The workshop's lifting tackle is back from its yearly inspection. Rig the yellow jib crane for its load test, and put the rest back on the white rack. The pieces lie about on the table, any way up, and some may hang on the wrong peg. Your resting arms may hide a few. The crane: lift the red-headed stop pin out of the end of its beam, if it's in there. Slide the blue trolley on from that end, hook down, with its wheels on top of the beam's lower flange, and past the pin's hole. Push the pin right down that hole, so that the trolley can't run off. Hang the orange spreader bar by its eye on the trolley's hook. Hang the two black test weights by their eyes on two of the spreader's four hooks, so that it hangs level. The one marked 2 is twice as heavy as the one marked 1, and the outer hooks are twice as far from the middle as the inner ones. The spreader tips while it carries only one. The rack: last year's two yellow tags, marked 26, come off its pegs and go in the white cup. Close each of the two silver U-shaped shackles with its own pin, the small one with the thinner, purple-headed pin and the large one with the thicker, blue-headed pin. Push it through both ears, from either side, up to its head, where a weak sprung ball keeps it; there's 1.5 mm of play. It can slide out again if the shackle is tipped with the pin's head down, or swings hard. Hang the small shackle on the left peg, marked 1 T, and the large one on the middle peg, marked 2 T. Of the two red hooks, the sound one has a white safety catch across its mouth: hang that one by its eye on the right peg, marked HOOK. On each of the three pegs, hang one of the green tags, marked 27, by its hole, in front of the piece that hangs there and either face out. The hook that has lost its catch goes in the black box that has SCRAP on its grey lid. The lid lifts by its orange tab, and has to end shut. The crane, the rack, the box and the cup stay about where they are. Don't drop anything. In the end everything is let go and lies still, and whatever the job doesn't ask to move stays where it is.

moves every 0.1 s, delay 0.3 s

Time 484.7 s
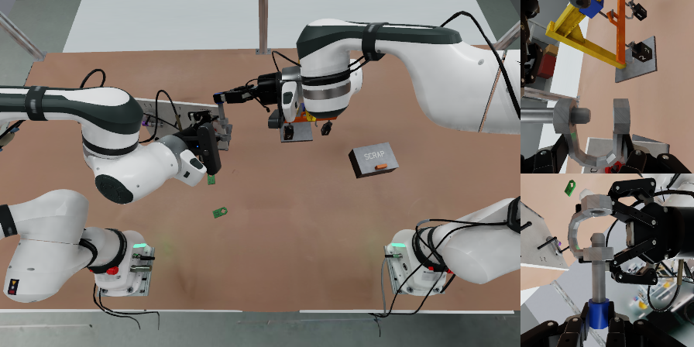C569 R473630352403524503482434427022e617569282 L472653344540558571508575434060e336576278

R501495505 L502502498
R500498503 L501501499
hold
hold
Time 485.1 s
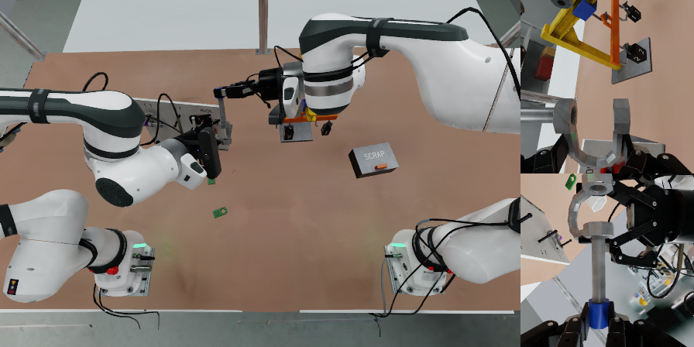C569 R474627354403523505481435427022e618569281 L472654342541559570507575434060e336576279

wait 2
R499498500
R499498500
R499498500500500499490
R499497500
R499498499
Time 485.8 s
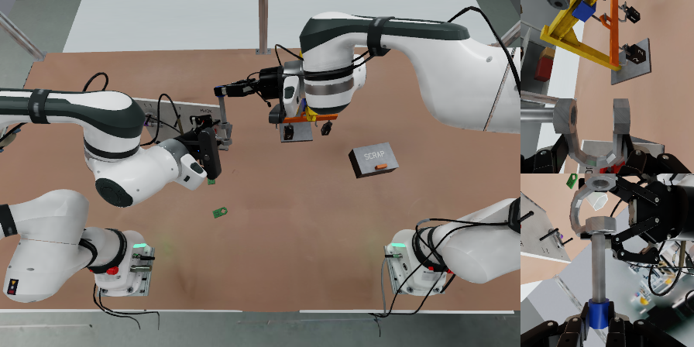C569 R474626355403523506480435427022e618569281 L472654342541559570507574434060e336576279

R499498498
R499500498
R499500497
R499501497
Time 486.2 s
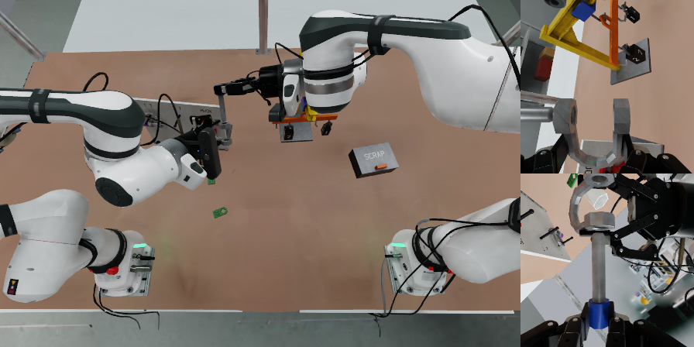C569 R474625356403523506480435427022e618569281 L472655342541559570507574433060e336576279

R499501497
R499501497
R499501497
R499501497
R499501497
R499500497
R499500498
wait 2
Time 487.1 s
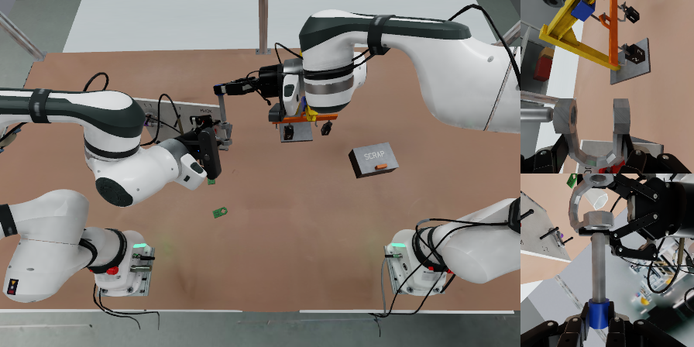C569 R473625355403524506480435427022e618569281 L472655342541559570507574433060e336576279

hold
R501500500501500501490
R501501499
R501502498
R501503498
R501503497
R501504496
R502505496
R502505496
R502506496
R503506497
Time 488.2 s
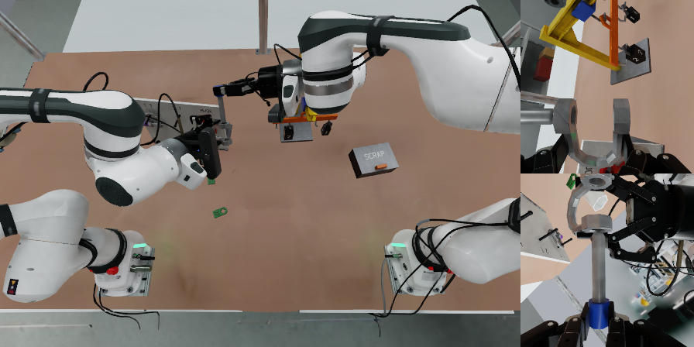C569 R473626355403524505480435427022e618569281 L472654342541559570507574433060e336576279

R503505497
R503505498
R503504498
R502504498
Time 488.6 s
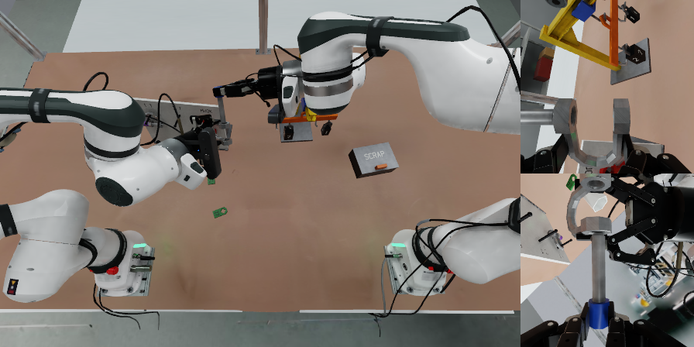C569 R473626354403524505480435427022e617569281 L472654342541559570507574433060e336576279

R502504498
R502504498
R502504498
R502504498
R502504498
R502502498
R501500498
R501500498
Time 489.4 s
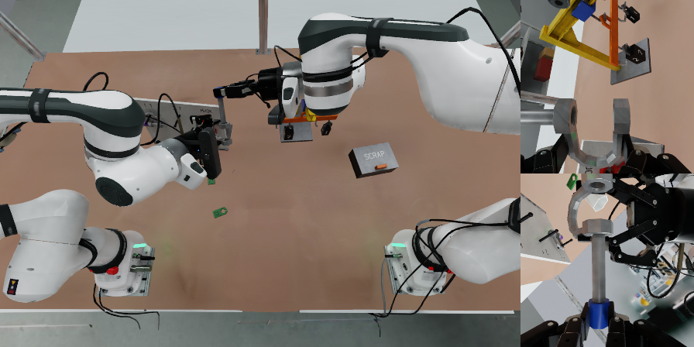C569 R473627354403524506480435426022e617569281 L472654342541559570507574433060e336576279

R501500498
R501500498
R501500498
R501500498
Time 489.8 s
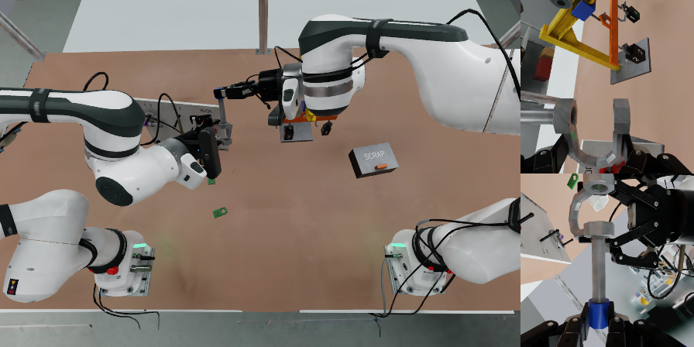C569 R474627354403523506480436426022e618569281 L472655342541559570507574433060e336576279

R501500498
hold
hold
hold
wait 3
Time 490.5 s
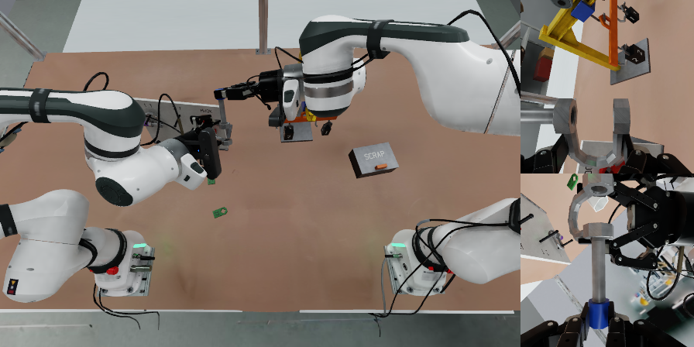C569 R474627353403523506480436426022e618569281 L473655342541559570507574433060e336576279

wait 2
R501501500
R501502499
R501503498
R501504496
R501505495
R502507494
R502508493
R502509491
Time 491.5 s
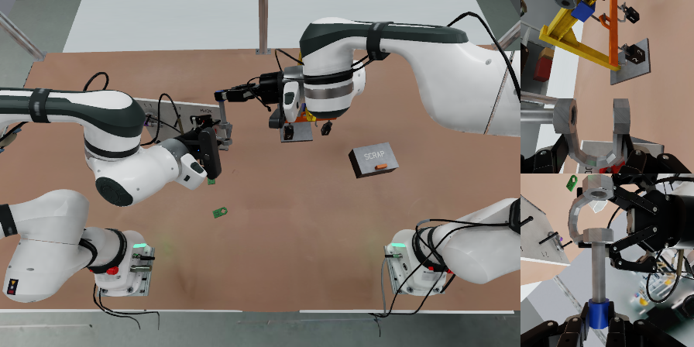C569 R474628352403523506480435426022e618568280 L473654342541559570507574433060e336576279

R502510491
R502510490
R502510490
R502510490
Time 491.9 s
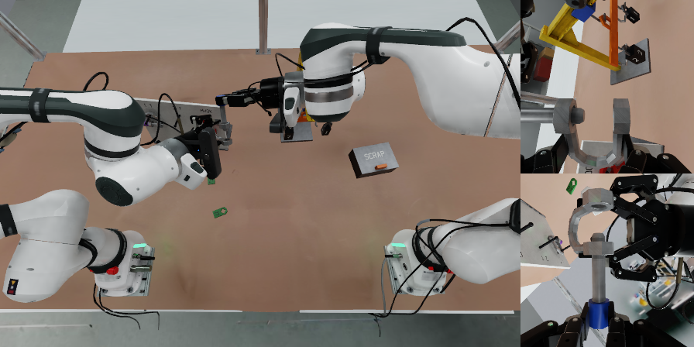C569 R474631350403523506481435426022e618568280 L473654342541559570507574433060e336576279

R503511490
R503511489
R503511489
R503511489
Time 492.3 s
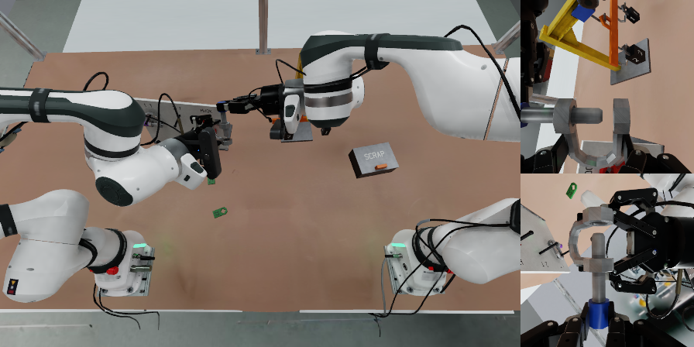C569 R474634347403523506481435426022e618568279 L473654342541559570507574433060e336576279

R503510490
R503509491
R503508492
R503508493
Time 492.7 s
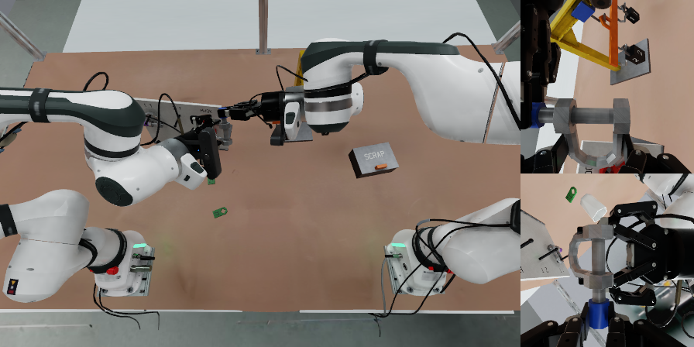C569 R475637344403522506481435426022e618568279 L473654342541559569507574433060e336576279

R503507494
R503506494
R503505495
R503504496
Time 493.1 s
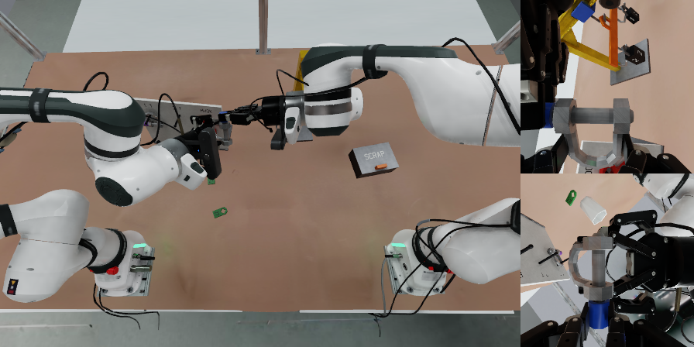C569 R475639343403522505481435426022e618568279 L473654342541559569507574433060e336576279

R503504497
R503504497
R503504497
R503504497
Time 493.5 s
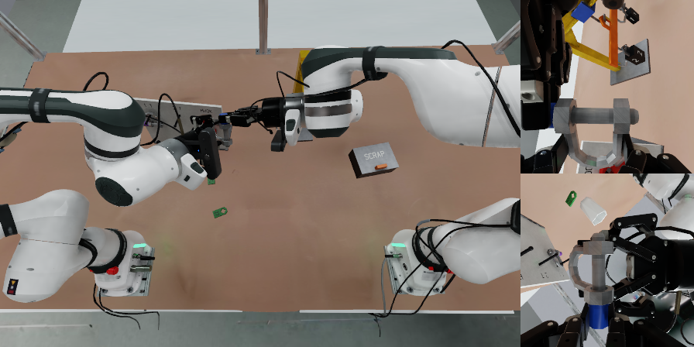C569 R475639342403522506481435426022e618568279 L473654342541559569507574433060e336576279

R503504497
R503504497
R502504497 L498501501
R502504497 L498501501
R502504498 L498501502
R502503499 L498501502
R502503499 L498500503
R502503499 L498500503
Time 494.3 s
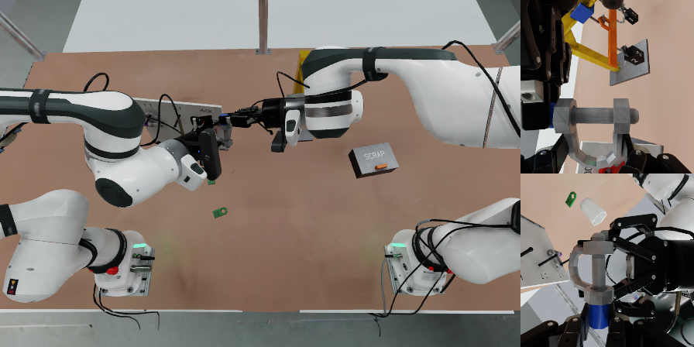C569 R475639342403522506481435426022e618568278 L473654341541559569506574433060e336576279

R502503499 L498500503
R502503499 L498500503
R502503499 L498500503
R502503499 L498500503
R502503499 L498500503
R502503499 L498500503
R502503499 L498500503
R502503499500500498514 L498500503
R502503499500500498512 L498500503
R502503499500500498512 L498500503
R501502499500500499506
R498498501 L504500497
R496495502 L506500494
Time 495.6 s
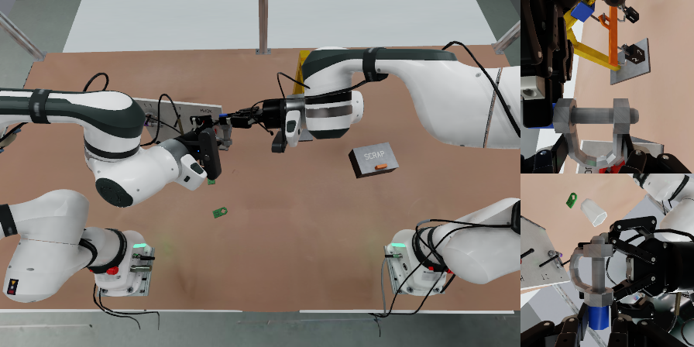C569 R476641341403523506480435426035e618568278 L471655343540559570507574433060e336576279

R495494503 L507500493
R495494503 L507500493
R495494503 L507500493
R495493503 L507500493
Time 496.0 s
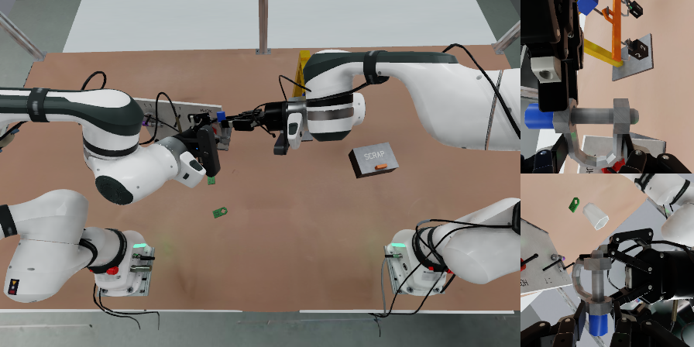C569 R477642340403524506480435426034e619567277 L471655344539559570508574433060e336576278

R495493503 L507500493
R498493503 L506500494
R502493503 L504500496
R511492503 L502500499
R517490501
R516490501
R517490500
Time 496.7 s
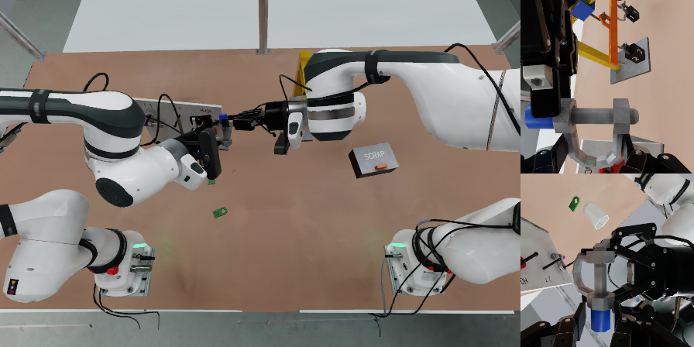C569 R478641341403524506480436426034e620567276 L472655342541559570506574433060e336576279

R515490499
R514491499498498501500
R512491500498498501500
R508492500498498501500
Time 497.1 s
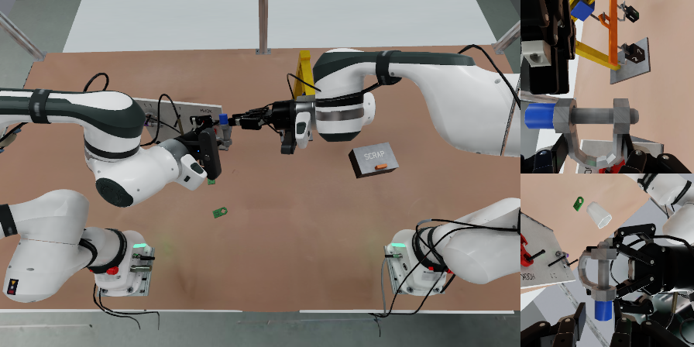C569 R483640341403524508478437425034e622566273 L472655342541559570506574433060e336576279

R507492500498498502500
R506493500498498502500
R507493501498498501500
R507492501498498501500
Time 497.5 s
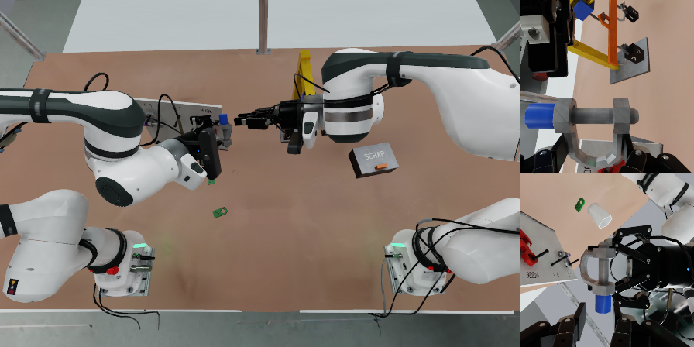C569 R487639340403525508478437426034e625565270 L472655342541559569507574433060e336576279

R504492501498498501500
R501492501498498502500
R499493501498498502500
R498494501498498501500
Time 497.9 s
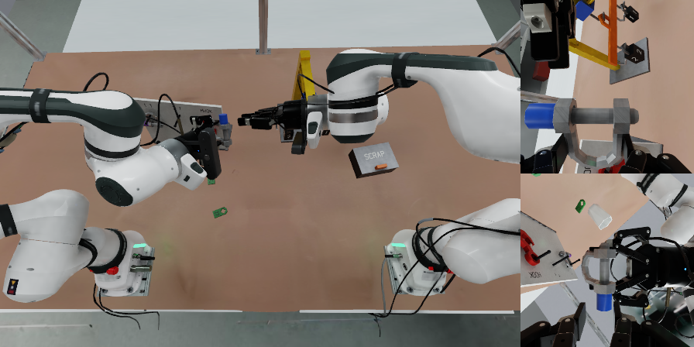C569 R489639340403525508478437426034e626564268 L472655342541559569507574433060e336576279

R498494502498498501500
R498494502498498501500
R498494502
R498493502
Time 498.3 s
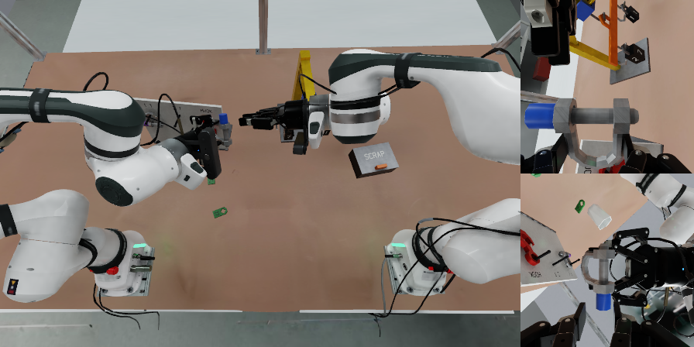C569 R490638340403525508478437426034e626564268 L472655342541559569507574433060e336576279

R498493502
R498494502
R497495502
R497495501
R497496501
R497496501 L498505501501499504490
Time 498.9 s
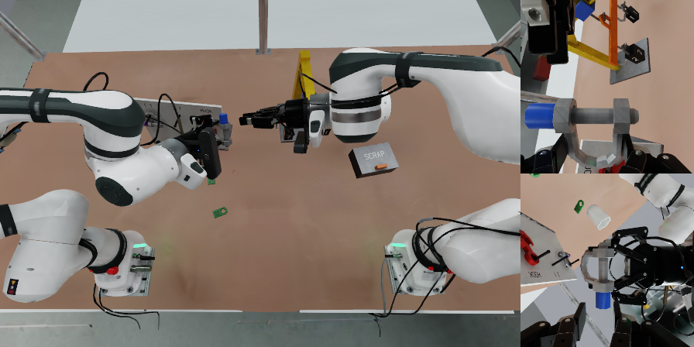C569 R490638340403525507478436426034e627564268 L472655342541559570507574433060e336576279

R497496501 L495510501503499508490
R497496501 L489520503506499515490
R497496501 L483529505508499522490
R497496502 L478535505510499527490
R497497501 L476537505511499530490
R497497501 L474536505512499531490
R496498500 L472534506512499531490
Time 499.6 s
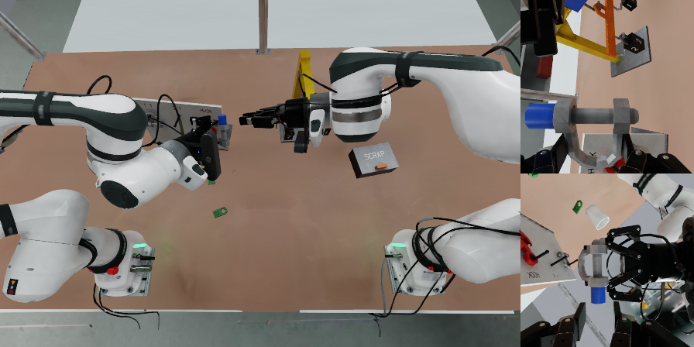C569 R490638340403524506479436426034e627564268 L469657344535559573499578437060e338575279

R496498500 L469531507512500530490
R496498500 L467529508512500530490
R497498501 L465526509512500530490
R497498501 L464523511513500530490
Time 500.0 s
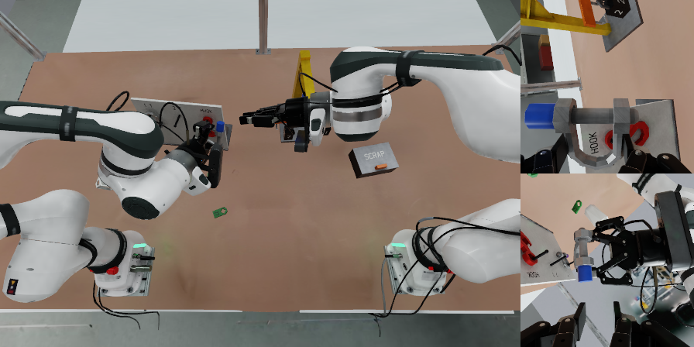C569 R490637340403524506480435426034e627564268 L462666346520556580476582448060e346570277

R497498501 L463520512514501530490
R497498501 L463518513514502529490
R497498501 L463517514515502529490
R497498502 L462516514515502529490e543489487
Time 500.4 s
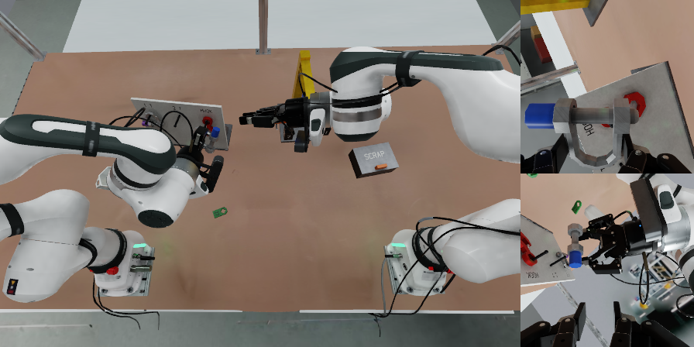C569 R490637340403524506480435426034e627564268 L454672348507550586456579458060e354567276

R498498502 L463515514516503529490
R498500502 L464515514516503530490
R499501501 L465514513516503530490
R499501501 L467514513516503530490
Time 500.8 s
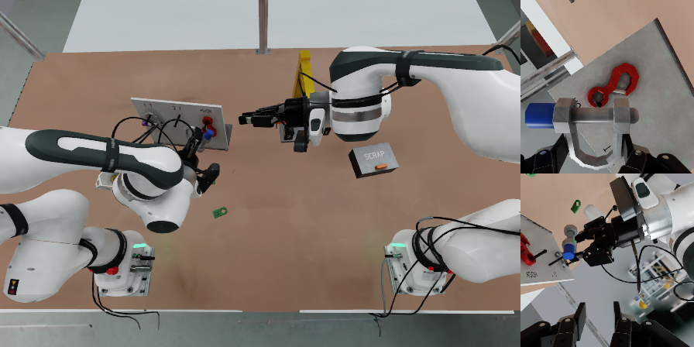C569 R489637340403524505480435426034e627564268 L445675352500538593437572470060e362565274

R499501501 L469512513516504529490
R499501501 L470512513516504529490
R499501501 L471512513516505529490
R499501501 L473511512516505529490
